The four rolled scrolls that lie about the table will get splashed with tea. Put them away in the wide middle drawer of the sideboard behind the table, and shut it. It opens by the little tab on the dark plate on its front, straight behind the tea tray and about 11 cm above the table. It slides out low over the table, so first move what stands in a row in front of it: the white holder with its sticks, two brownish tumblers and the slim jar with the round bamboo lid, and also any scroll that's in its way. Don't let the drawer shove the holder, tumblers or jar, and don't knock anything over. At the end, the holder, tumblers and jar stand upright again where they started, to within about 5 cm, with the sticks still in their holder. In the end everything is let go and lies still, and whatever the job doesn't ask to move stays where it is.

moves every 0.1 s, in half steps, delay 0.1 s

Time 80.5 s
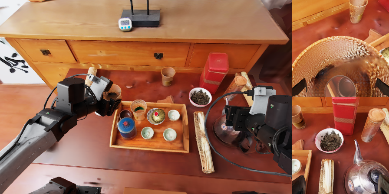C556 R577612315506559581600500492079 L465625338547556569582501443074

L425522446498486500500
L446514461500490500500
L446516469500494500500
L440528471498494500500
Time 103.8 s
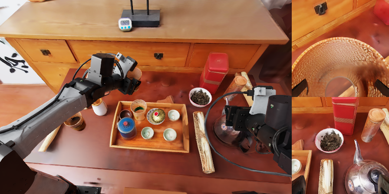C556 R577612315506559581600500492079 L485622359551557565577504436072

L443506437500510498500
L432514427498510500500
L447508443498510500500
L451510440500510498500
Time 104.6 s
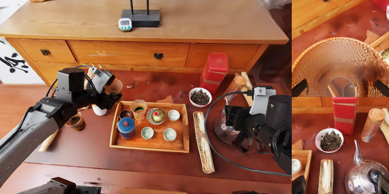C556 R577612315506559581600500492079 L466622343552557564576505435072

L455534436498512498500
L444544427496512498500
L461534442498512496500
L469538442500514496500
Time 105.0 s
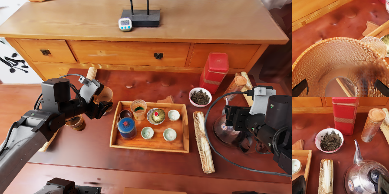C556 R577612315506559581600500492079 L457625335552557564575505434072

L467550438498516494500
L458562428496516494500
L475548441498516494500
L487552443500518492500
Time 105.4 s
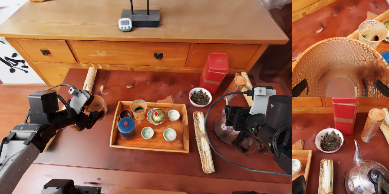C556 R577612315506559581600500492079 L449631328552557563575505434072

L491562438499518490500
L485578433497516490500
L493560444497514490500
L503562450497516490500
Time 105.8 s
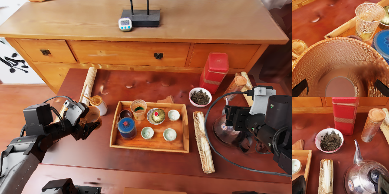C556 R577612315506559581600500492079 L444639321554557562573504432072

L508570452499516488500
L508576452497514488500
L510570457499512488500
L512558467501512488500
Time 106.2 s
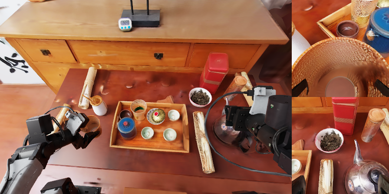C556 R577612315506559581600500492079 L443649316556557559571502430072

L513550471499510488500
L515548471497510488500
L515544473495508488500
L515540475495508488500
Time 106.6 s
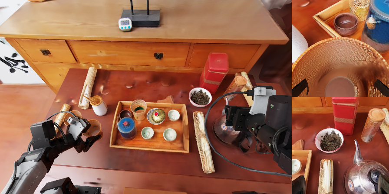C556 R577612315506559581600500492079 L442655314558556560570504429072

L515532475495506488500
L515532475495506488500
L515532475495506488500
L515532475493506486500
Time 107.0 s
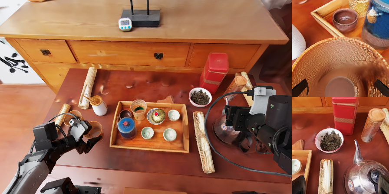C556 R577612315506559581600500492079 L443658314558555560570504429072

L515526475493506486500
L513520475493506488500
L513516477495506488500
L513516477495506488500
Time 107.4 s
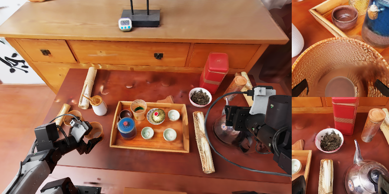C556 R577612315506559581600500492079 L443660314558556559570503428072

L515516477495506488526
L513514477495506488526
L513518475493506488515
L511520475493504490500
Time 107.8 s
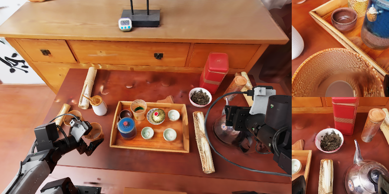C556 R577612315506559581600500492079 L443659314559554559569504428097

L511520475491504490500
L509522476491504490500
L505520476491502490500
L501522474491502490500
L503520474492504492500
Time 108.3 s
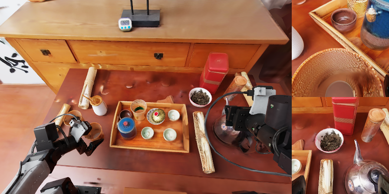C556 R577612315506559581600500492079 L443659314559554559569503428097

L507518476494504492500
L509516480496504492500
L509516482495504490500
L509516480495504490500
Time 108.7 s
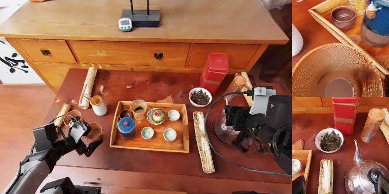C556 R577612315506559581600500492079 L442660313559555559569503428097

L509516480493504490500
L509518480494504492500
L509518480494502492500
L509516480494502492500
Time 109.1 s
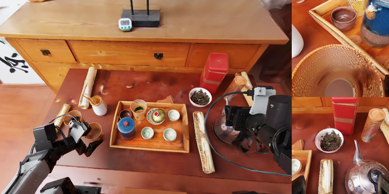C556 R577612315506559581600500492079 L442660313560554559569503428097

L509518480493502490500
L509518480493502490500
L509518480493502490500
L509518478491502490500
L509518478491502490500
L509520480492502492500
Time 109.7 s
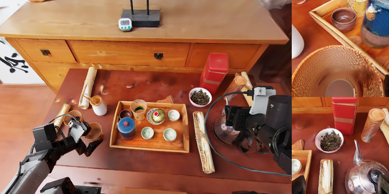C556 R577612315506559581600500492079 L442659314560554559569503427097

L509520480492502492500
L509520480492502492500
L509520480492502492500
L507520480492502492500
L507520480492502492500
L507518482494502494500
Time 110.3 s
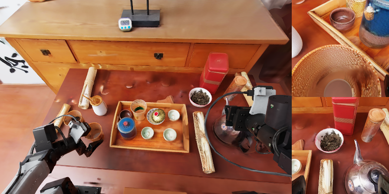C556 R577612315506559581600500492079 L443660313561553559569502427097

L507516484494502496500
L505516484494502496500
L505514486494502496500
L505514486496502496500
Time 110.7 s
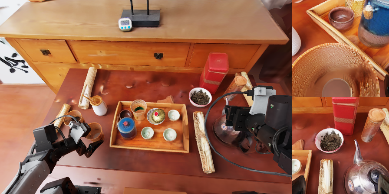C556 R577612315506559581600500492079 L443660313561553558569501427097

R493506514502504506505 L489500481496502496500
R483512529507506512505 L473486473496502496500
R470526548509508524500 L459462478
R465544558506512530500 L454436492516508503500
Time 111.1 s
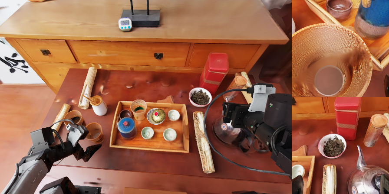C556 R576610317505555583600503492084 L441662308561557555570492430097

R470544546501512528500 L466444498520510507500
R468548546502512530500 L470446496522512509500
R467540552506514534500 L467444486516510507500
R470540548504514532500 L467448490516508507500
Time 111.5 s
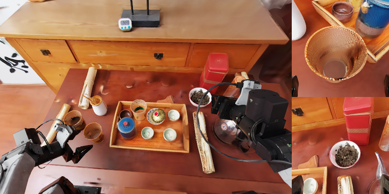C556 R569615328500550587597519489084 L434654305562557555571490430097

R469550550502514532500 L469444490519508511500
R465546556504512536500 L473440483512504509500
R468544548502510532500 L475446485510502509500
R468550548500510534500 L474458501505498514500
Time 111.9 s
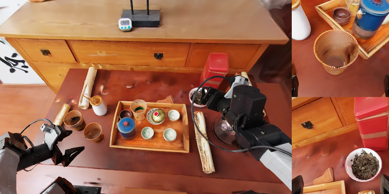C556 R563619338496544590592536486084 L429645301561556556571491431097

R463548554504510536500 L477468511493494514500
R464548548502508532500 L481476511487490511500
R464556548498508534500 L479486529478484507500
R463550554502508536500 L476496547474480505500
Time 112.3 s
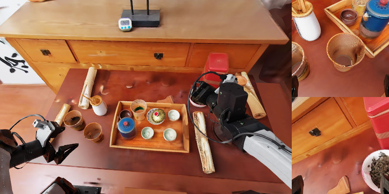C556 R558623347493538592585550485084 L425640302556560557573496432097

R464544548502506534500 L476498547472478501500
R466542544500506532500 L475506551468472496500
R464532546502504532500 L471512564468470500500
R463528554504504532500 L468512574468470500500
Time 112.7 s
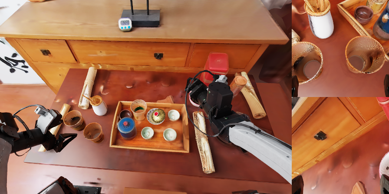C556 R553630356490534594574565484084 L421639313548568555578494438097

R468516544503502526500 L475510551472474499500
R466508546505502528500 L473512553474474501500
R463504550508502530500 L471512564478474505500
R457512558508500534500 L468514578478474505500
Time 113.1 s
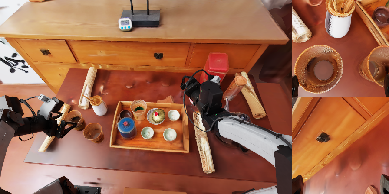C556 R549634362489531594566574483084 L417641322543574551584488447097

R466514544505500526500 L475514555480476503500
R466516546503500528500 L477514559480476505500
R461512552506500530500 L477512567480476507500
R455514562508498532500 L474514583480474509500
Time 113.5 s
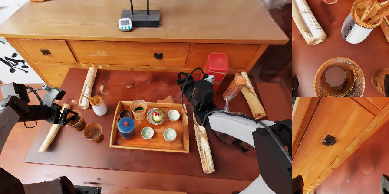C556 R544637371487525596553583486084 L413643334536580548589486457097

R462516546503498526500 L479516561484478507500
R464518546503498526500 L481516563484476509500
R461512552508498530500 L484514569484474509500
R455516562508498534500 L482516585485472511500
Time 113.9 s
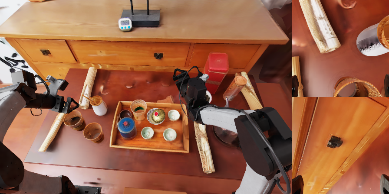C556 R540640379485519597541590489084 L411646346528585544593486467097

R462522546503496526500 L483518563486476509500
R462522548501496526500 L487518565487474511500
R459516556506496530500 L492518573487474513500
R451518567508496534500 L496520584485472513500
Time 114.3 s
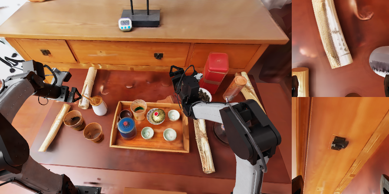C556 R535643388483514597529595491084 L409648358520588542597489477097

R460524548503494526500 L495522558485476511500
R461526552501494524500 L495522556487474511500
R457518564503494526500 L495518560487472513500
R454516572505494528500 L500520570489472515500
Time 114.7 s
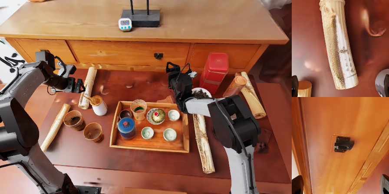C556 R531646396481510598517598494084 L409650368514592538599491486097

R463522550501494522500 L501522550491478512500
R468526544499494516500 L498518534491482510500
R472518541499496512500 L495512524493484510500
R472514541501496510500 L495510526494486508500
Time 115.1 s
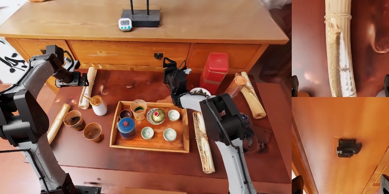C556 R526647407479504598505600497084 L410652378506594535600495496097

R478516535498496508500 L499514520494488508500
R479520529498496506500 L501516518494490506500
R483518519 L501514510494492506500
R485518517 L500512506496496506500
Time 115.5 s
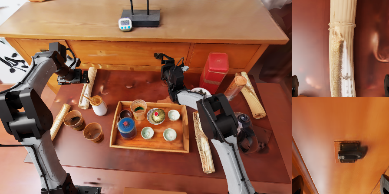C556 R524647412479502598501600498084 L410653381503594534600497501097

R485518517 L500510502496496504500
R485516519 L500510502496498504500
R487518519 L500510502
R487520519 L500510502496498504500
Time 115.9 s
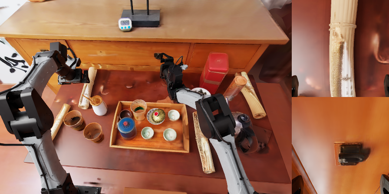C556 R523647415479502598500600498084 L410653382502594534600497502097

R489520515 L500512500496498504500
R490520509 L500512500496498504500
R492520504 L500512500496498504500
R492518504 L500512500496498504500
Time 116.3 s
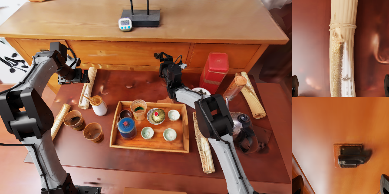C556 R522647417479502598500600498084 L410653382502594534600497502097

R492518504 L500512500496498504500
R492518504 L500512500
R492520502 L502508500
R494522502
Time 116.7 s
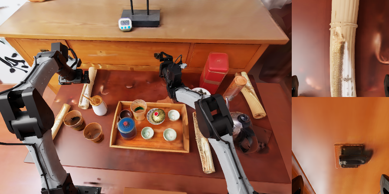C556 R522646417479501598500600499084 L410654382500594533600499502097

R494520502
R494514502
R494514502
R496512502
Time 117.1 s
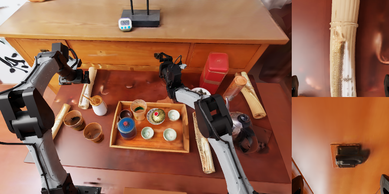C556 R522648417478502598500600498084 L410654382500595533600499502097

R496512502
R496512500
R496512502
R496512502
R496512502
R496512500
R496512500
R496512500
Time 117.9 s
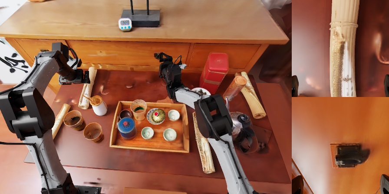C556 R521648417478502598500600498084 L410654382500594533600499503097

R496510500
R496510500
R496510500
R496510500
R496508500
hold
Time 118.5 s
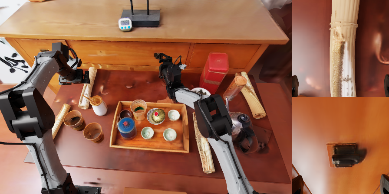C556 R521649417478503597500600497084 L410654382500595533600499503097

hold
R498496500
hold
hold
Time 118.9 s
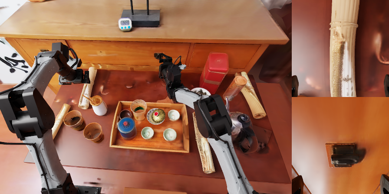C556 R521649417478503597500600497084 L410654382500595533600499503097

hold
R497502510 L502520508
R495506518 L505538516500504500500
R493508524 L505562524
R493514524 L505580524498506500500
R497510516 L505562512496506500500
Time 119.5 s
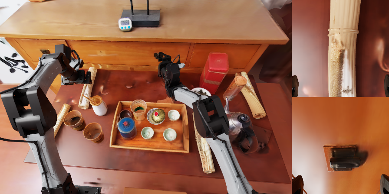C556 R520650421477503597500600497084 L411659386500594534600500502097

R499504512 L504560502494506498500
R501500512 L504556504496506500500
R500498508 L504546502496506500500
R500502508 L506552496494506498500
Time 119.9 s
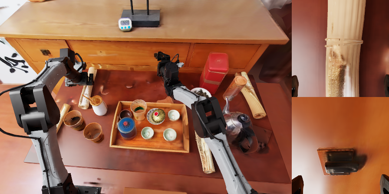C556 R519650423477503597500600497084 L411667389500594535600500501097

R503504510 L504550498494504498500
R502506508 L504542496496504498500
R502504508 L504540496496504500500
R503502510 L504534496
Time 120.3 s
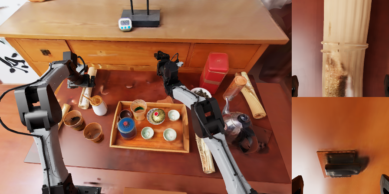C556 R519650424477503597500600497084 L411672390500594534600500501097

R503502510 L506534494496504498500
R503502510 L505534488494504498500
R505504510 L503530488494504498500
R504504508 L503522488494504498500
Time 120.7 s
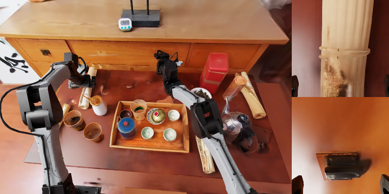C556 R518650425477503597500600497084 L411674391500594534600500501097

R504504508 L503520488496504500500
R504502508 L503518488496504500500
R504502508 L503518488496504500500
R506502508 L503518488496504498500
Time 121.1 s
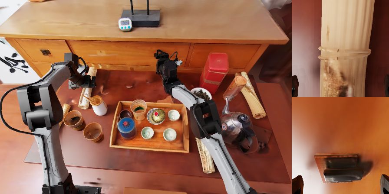C556 R518650426477503597500600497084 L411674391500594534600500501097

R506504508 L503518488496504498500
R507504510 L503518488496504498500
R507504510 L503518488496504500500
R506504506 L503518488496504500500
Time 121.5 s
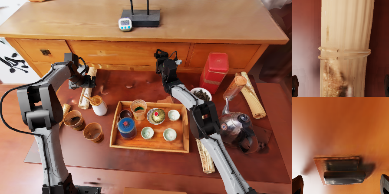C556 R517650427477503597500600497084 L411674391500594534600500501097

R506504504 L503514488
R508504504 L503512490
R508502504 L503512490
R508504504500500500493 L504510492496504498493
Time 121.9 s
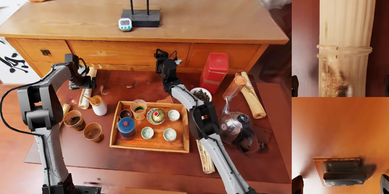C556 R517650428477502597500600498084 L411675391500594534600500501097

R508504504500500500493 L504508492496504498493
R508506502500500500486 L502508494498504500486
R506506502500502500486 L502506496498502500486
R508506502498502500486 L502506494498502500486
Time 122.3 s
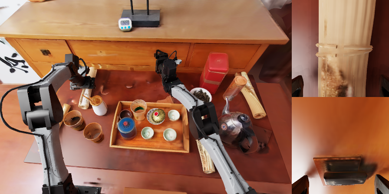C556 R517650428476502597500600498071 L411676390500594533600500500086

R510506501498502500486 L502506496498502500486
R510506503500502500486 L502506496498502500486
R510506503500502500486 L502506496498502500486
R508504502500502500486 L502506496498502498486
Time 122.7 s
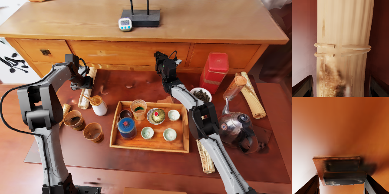C556 R517650428476502597500600498048 L411676390500594533600500500061

R508504502500502500486 L502506496498502498486
R508504502500502500493 L500506496498502500486
R510504503500502500493 L500506496498502500486
R510504503500502500493 L500506494498502500486
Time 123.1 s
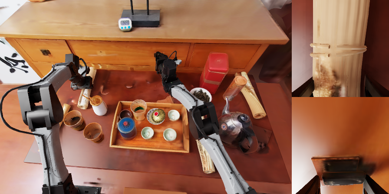C556 R517650428476502597500600497047 L411676390500594533600500500052

R510504503 L500506496498502500493
R510504501 L500506496498502498493
R508504502 L500506496498502498493
R508504502 L500506496
